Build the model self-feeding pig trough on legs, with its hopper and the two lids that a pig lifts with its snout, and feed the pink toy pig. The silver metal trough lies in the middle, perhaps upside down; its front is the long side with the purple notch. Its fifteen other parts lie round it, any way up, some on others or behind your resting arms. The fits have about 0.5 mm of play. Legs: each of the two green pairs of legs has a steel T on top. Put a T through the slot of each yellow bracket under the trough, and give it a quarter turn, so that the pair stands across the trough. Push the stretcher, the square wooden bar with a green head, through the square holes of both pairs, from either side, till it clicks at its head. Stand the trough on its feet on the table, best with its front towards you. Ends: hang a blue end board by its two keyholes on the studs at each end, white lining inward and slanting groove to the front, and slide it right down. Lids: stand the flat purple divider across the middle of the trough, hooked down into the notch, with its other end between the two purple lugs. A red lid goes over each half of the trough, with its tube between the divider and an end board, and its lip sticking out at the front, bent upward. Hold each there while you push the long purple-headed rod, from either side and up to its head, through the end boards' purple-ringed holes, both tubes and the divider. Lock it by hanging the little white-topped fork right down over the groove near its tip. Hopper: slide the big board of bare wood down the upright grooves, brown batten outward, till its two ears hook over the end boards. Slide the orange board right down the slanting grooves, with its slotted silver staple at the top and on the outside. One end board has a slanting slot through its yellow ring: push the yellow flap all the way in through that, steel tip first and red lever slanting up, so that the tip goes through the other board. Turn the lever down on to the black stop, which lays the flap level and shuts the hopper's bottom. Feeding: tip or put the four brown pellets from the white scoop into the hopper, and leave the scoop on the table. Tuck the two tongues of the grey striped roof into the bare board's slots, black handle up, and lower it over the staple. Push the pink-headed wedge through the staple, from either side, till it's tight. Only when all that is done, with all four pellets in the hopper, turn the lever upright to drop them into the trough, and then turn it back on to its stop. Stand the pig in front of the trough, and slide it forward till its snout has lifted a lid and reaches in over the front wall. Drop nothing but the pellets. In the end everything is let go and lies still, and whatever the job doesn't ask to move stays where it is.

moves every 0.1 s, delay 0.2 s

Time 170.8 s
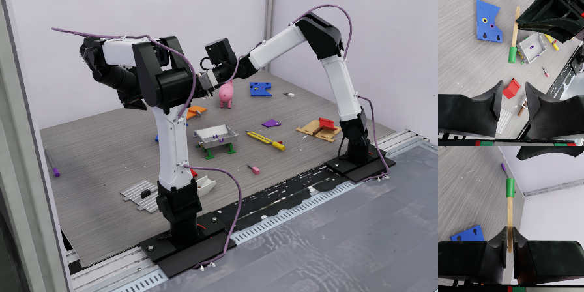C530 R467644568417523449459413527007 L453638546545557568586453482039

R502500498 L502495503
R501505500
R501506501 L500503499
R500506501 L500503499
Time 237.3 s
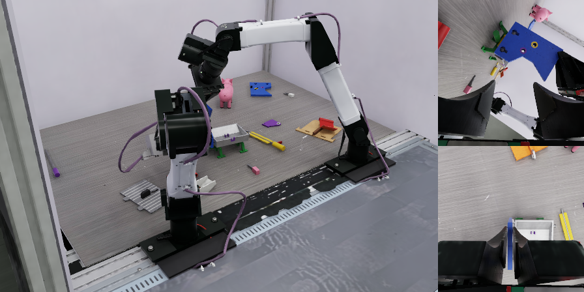C530 R489644568472569566592500540008 L491662539519543588477415546066

R496503499
R496503499
R496503499
R496503499
R496503499
R496503499
R496503499
R496503499
R496503499
R497503499
R497503499
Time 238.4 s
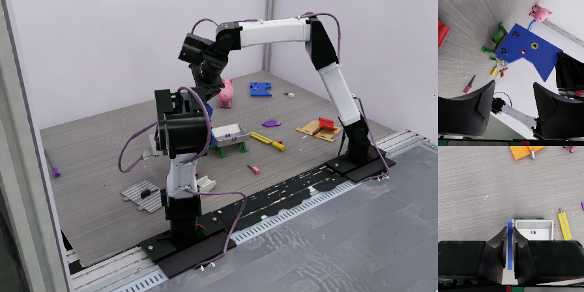C530 R489644569472569566592500540008 L491662539519543588477415546066

R497503499
R498503498
R498503498
R498503498
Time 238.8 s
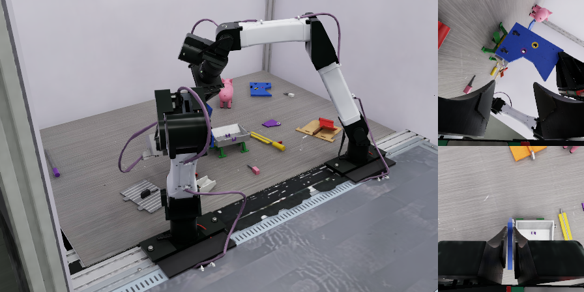C530 R489644569471569567592500540008 L491662539519543588477415546066

R499503499
R499503499
R499503499
R499502499
hold
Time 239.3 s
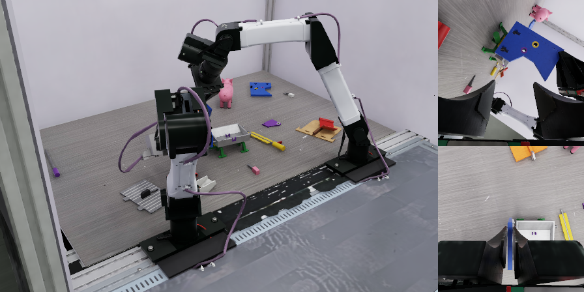C530 R488644569471569567592500540008 L491662539519543588477415546066

hold
hold
hold
hold
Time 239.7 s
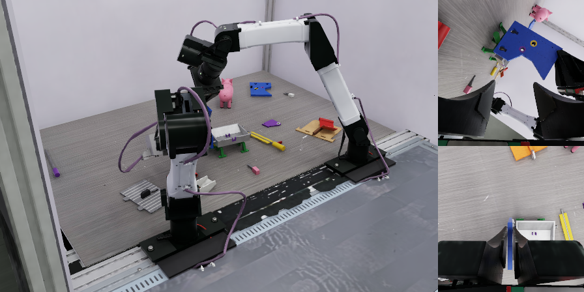C530 R488645569472569567592499540008 L491662539519543588477415546066

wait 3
R501499497499499501493
R503499495499498501493
R503499495
R503499497
R502495497
R503495497
R502495497
R502495497
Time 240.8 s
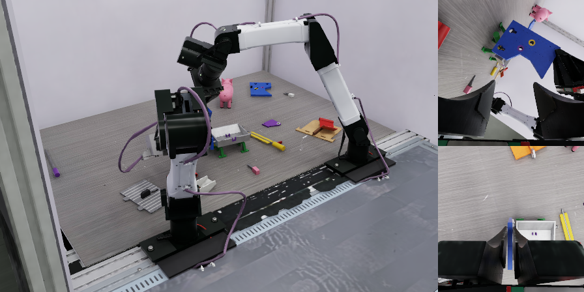C530 R488646569472569567592499540008 L491662539519543588477415546066

R502494497
R502493497
R502494497
R501497497
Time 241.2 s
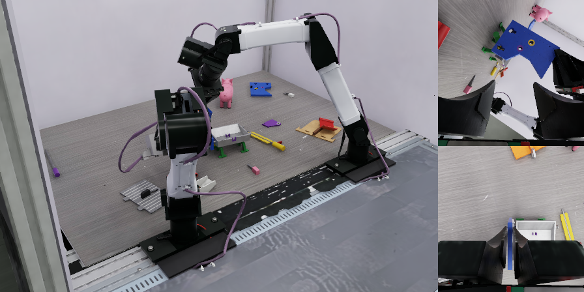C530 R489646569471569566592500540008 L491662539519543588477415546066

R501501498
R500504498
R500504498
R499502498
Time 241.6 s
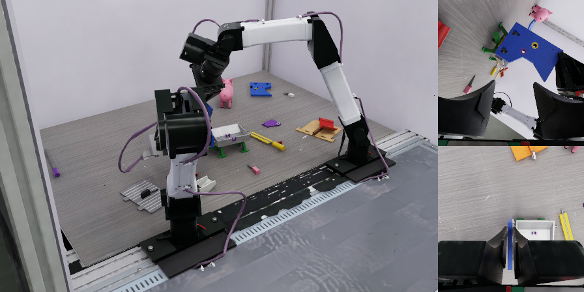C530 R489644568470569566591501540008 L491662539519543588477415546066

R499502499
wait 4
R500502502
R501502505501502500493
R501502504
R501502504
R501502504
R501502504
R501502504
R501502504
R501502504
R501502504
R501502504
R500501504
R500500503
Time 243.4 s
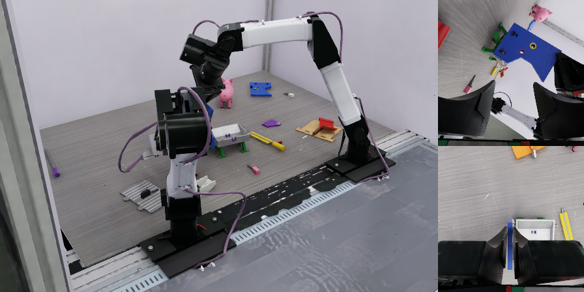C530 R489645568470569566591501541008 L491662539519543588477415546066

R500500502
hold
R500500502
hold
hold
